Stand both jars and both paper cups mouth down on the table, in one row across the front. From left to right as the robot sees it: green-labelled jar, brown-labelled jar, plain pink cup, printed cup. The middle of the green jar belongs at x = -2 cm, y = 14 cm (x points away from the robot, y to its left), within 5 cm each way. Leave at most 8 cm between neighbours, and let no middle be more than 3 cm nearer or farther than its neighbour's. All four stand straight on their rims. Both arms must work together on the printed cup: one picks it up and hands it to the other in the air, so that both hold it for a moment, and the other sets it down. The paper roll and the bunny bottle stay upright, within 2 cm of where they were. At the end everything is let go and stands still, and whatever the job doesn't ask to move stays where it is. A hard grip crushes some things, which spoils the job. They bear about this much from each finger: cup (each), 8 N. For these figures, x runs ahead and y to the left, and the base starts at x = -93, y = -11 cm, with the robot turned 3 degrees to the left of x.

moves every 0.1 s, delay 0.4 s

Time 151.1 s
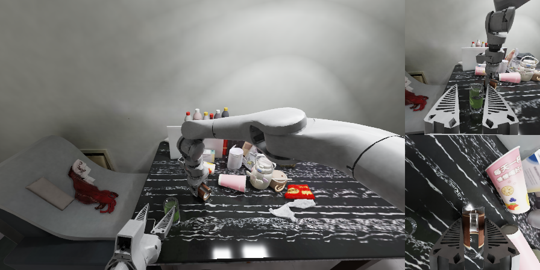C533 R498664377509597521566478572064e551554319 L464629332510534594599500490084e434569173 E500533

R501476498509499518500
R500477493511500522500
R498480487511501525500
R499485481511502526500
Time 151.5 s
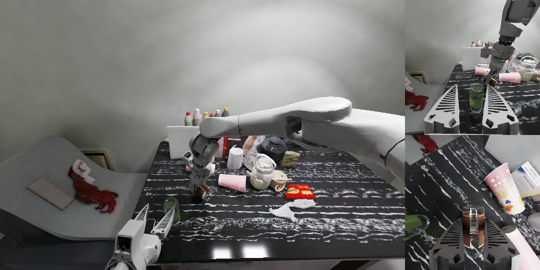C533 R496657376492596527567485573064e573550321 L464629332510534594599500490084e434569173 E500533

R500488479512503527500e562536434
R500495473512505525500e548538431
R502500472512506523500
R500503470513506521500
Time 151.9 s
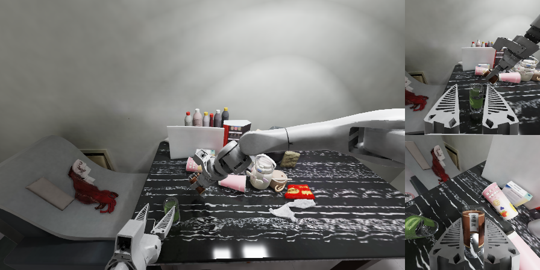C533 R494646374462582544569493572064e601554310 L464629332510534594599500490084e434569173 E500533

R500505469514506520500
R501510467515507519500
R501512466516507517500
R498516463515506514500
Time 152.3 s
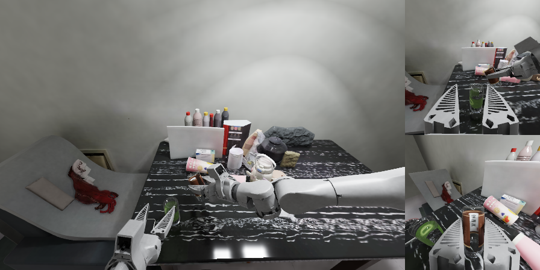C533 R493639367441552562573502568064e619568286 L464629332510534594599500490084e434569173 E500533

R497516464515506512500e465551461
R497515469512505509500e465544460
R499523466508503506500
R499522476504502503500
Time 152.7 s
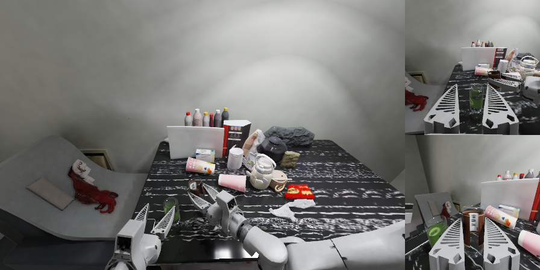C533 R494639357438517577578503562064e616583270 L464629332510534594599500490084e434569173 E500533

R499523485
R500516493e486512478
R500511497e488510478
R499512491
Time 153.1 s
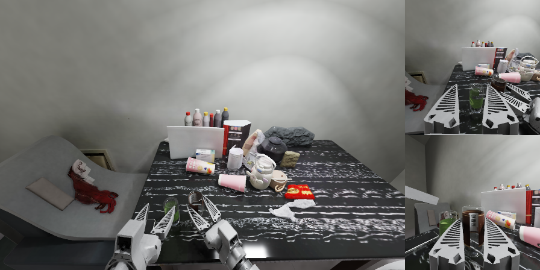C533 R494644346442496581581500558063e604599258 L464629332510534594599500490084e434569173 E500533

R498505494
hold
hold
hold
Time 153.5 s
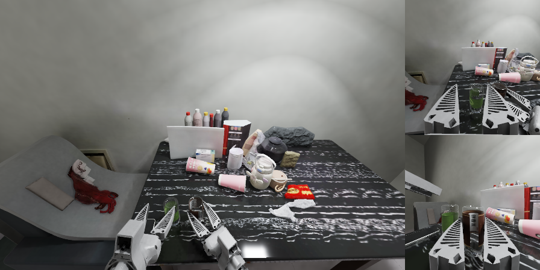C533 R494650344443495582582500558063e599603251 L464629332510534594599500490084e434569173 E500533

hold
R500500499501500500522
R500500500501500500522
R501500500500500500513
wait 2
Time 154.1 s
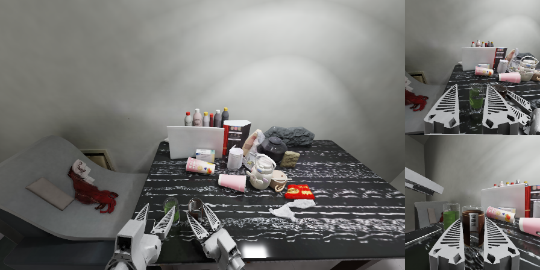C533 R493650343442495582582501558068e598603250 L464629332510534594599500490084e434569173 E500533

hold
hold
R505501495498498499500
R509501488497496498500
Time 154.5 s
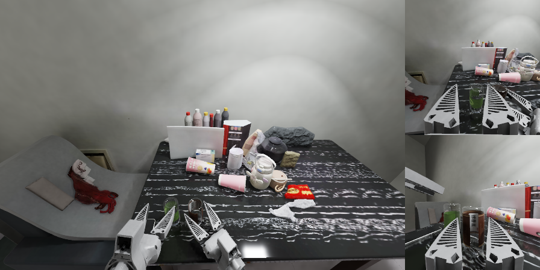C533 R493650343442495581581500558083e598603250 L464629332510534594599500490084e434569173 E500533

R518502483494490493500
R525503482490485490500
R530500495489482486500e559441509
R530498506489481484500e550437510
R529496517490481482500
R527495524490480480500
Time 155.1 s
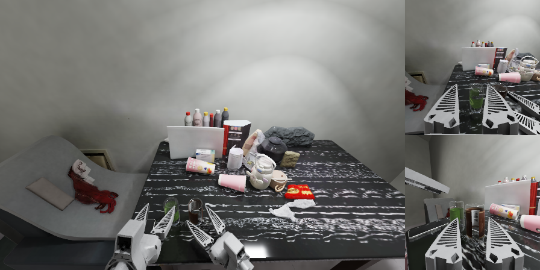C533 R497651336434505575575502566083e609595251 L464629332510534594599500490084e434569173 E500533

R525493533492481479500
R524490541494483478500
R521491545495485477500
R519490547495486476500
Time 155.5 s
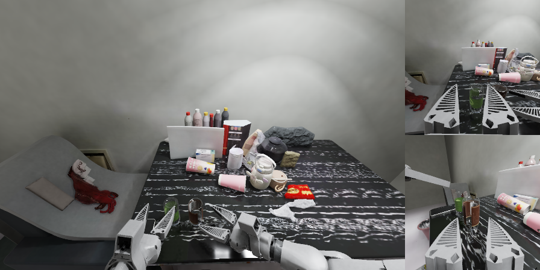C533 R506653337420534549553501585083e627573257 L464629332510534594599500490084e434569173 E500533

R518490552496489474500
R518488557497491473500
R517487559497495471500
R515485561497499470500e440485575
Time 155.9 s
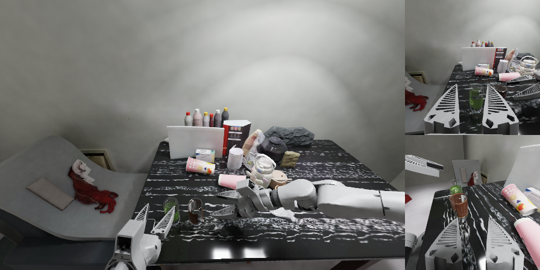C533 R515652350427564524530499595083e628562271 L464629332510534594599500490084e434569173 E500533

R513486554497503471500e431483567
R509488547496506472500
R506490533497507477500
R499488526499507483500
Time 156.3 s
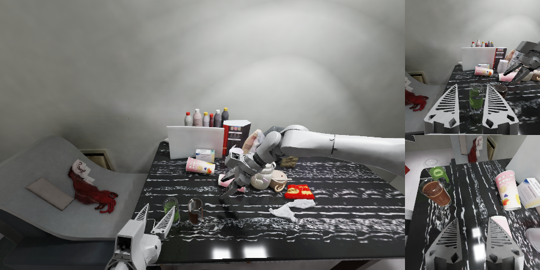C533 R525651371457589512520497598083e614558298 L464629332510534594599500490084e434569173 E500533

R500494513498505489500
R498495508499504493500
R500497505500502497500
R501498502
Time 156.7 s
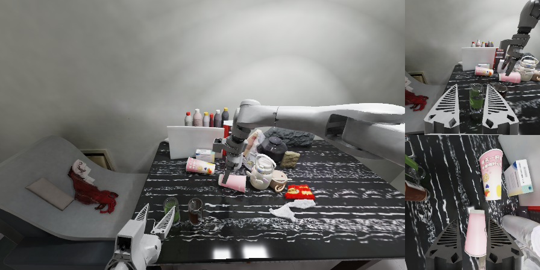C533 R530649387492599508527495596083e587551319 L464629332510534594599500490084e434569173 E500533

R503498502
R502498502
R502499502
R502500501
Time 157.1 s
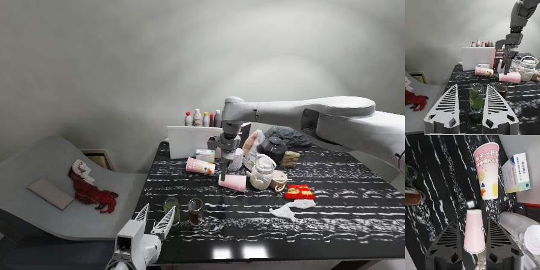C533 R529648389500600506531494595083e576549322 L464629332510534594599500490084e434569173 E500533

hold
hold
hold
hold
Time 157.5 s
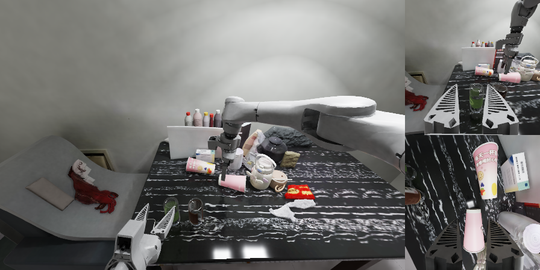C533 R530647390500600506531494595083e576549322 L464629332510534594599500490084e434569173 E500533

R500503501
R500507501500500499500
R501523502
R501539501
R501540499
R500535498
R500524499500501499492
R500517499500501499492
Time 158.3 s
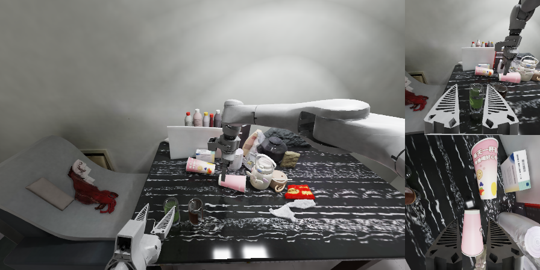C533 R530652392501600507531493595083e574551322 L464629332510534594599500490084e434569173 E500533

R500509499500500500495
R500505499
R500503499
R500503499
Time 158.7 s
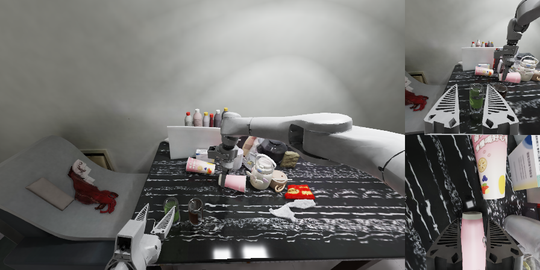C533 R530663392502600507531493595078e571558320 L464629332510534594599500490084e434569173 E500533

R500503499
R500503499
hold
hold
hold
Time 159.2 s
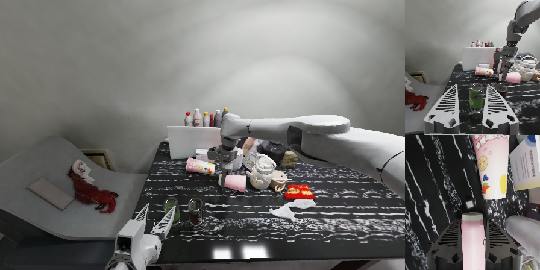C533 R530665392502600507531493595076e570559320 L464629332510534594599500490084e434569173 E500533

hold
R500500499500500500488
R499500498500500500488
R499500498500500500495
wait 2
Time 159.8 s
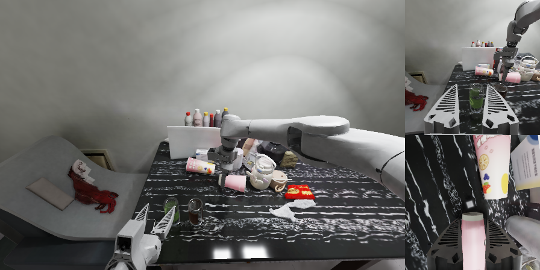C533 R530665392502600507531493595072e570559319 L464629332510534594599500490084e434569173 E500533

hold
hold
hold
R498495496
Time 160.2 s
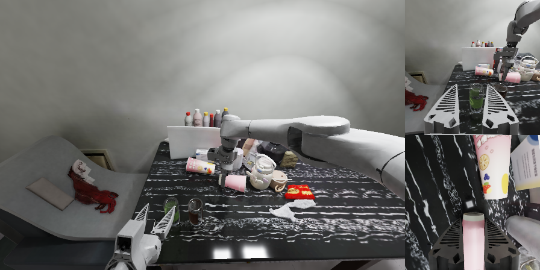C533 R530665391502600507531492595066e571559319 L464629332510534594599500490084e434569173 E500533

R497491494
R495483491500499502500
R494476487500498504500
R495472483500495509500
R495471481500492513500
R499478487501493511500
R501485492501495509500
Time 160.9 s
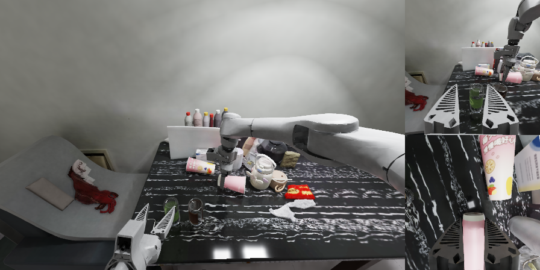C533 R528662387500600506530494595066e575558319 L464629332510534594599500490084e434569173 E500533

R500492497500498505500
R501497500
R499498500
R499498500
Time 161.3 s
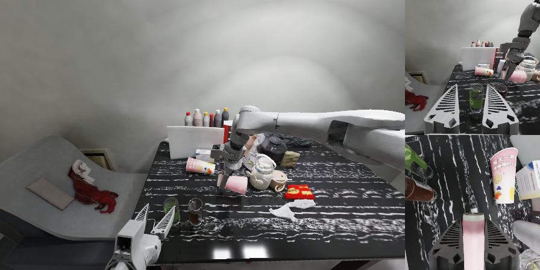C533 R526653380484599505521498598066e591554316 L464629332510534594599500490084e434569173 E500533

R499498500
R499498500
R499498501
R499498501
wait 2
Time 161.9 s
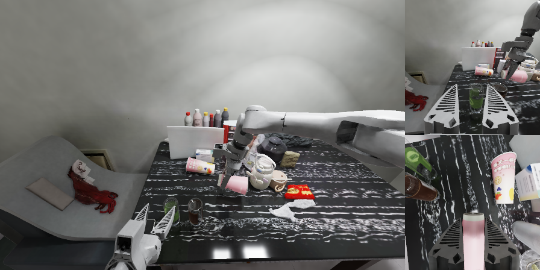C533 R526652379482598505520499598066e594554315 L464629332510534594599500490084e434569173 E500533

hold
R498496497500497503500
R497493494500495506500
R497487486500493513500
R496481478499492519500
R500482470496492524500
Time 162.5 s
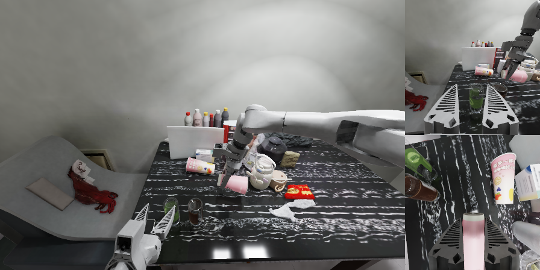C533 R525651379481598505520499598066e595554314 L464629332510534594599500490084e434569173 E500533

R500482467496493527500
R502484467496496529500
R502487465496498529500
R505492467497502528500
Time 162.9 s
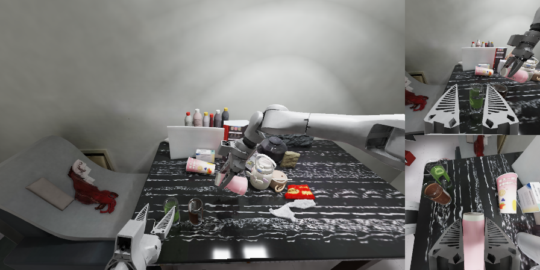C533 R522643372459591500508503600066e607554307 L464629332510534594599500490084e434569173 E500533

R504494468498505529500
R505499470499507527500
R505503471501509526500
R504507474502511524500e502529460
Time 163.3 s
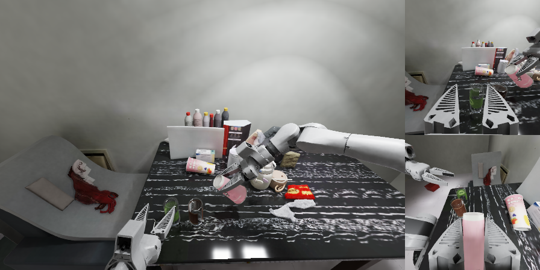C533 R520633360425566494499509600066e620560290 L464629332510534594599500490084e434569173 E500533

R505513474503512522500e495534463
R503518477504513521500
R501519480505512519500
R499519485505511515500
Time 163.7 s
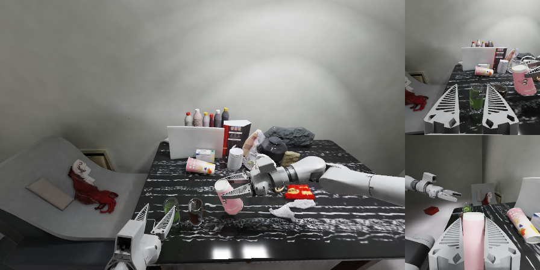C533 R521628351405530503506507600066e625569274 L464629332510534594599500490084e434569173 E500533

R498520487505510513500
R497518491504507509500
R495519491502503505500
R497514496
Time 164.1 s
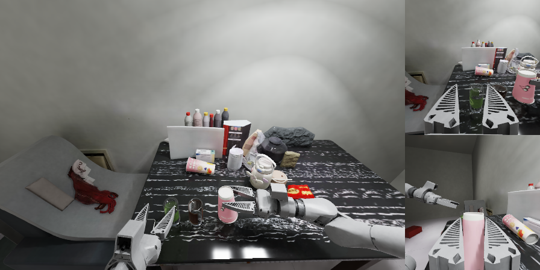C533 R523632345403501522522503597066e619583263 L464629332510534594599500490084e434569173 E500533

R497512496
R499507497
R500504497
R500502497
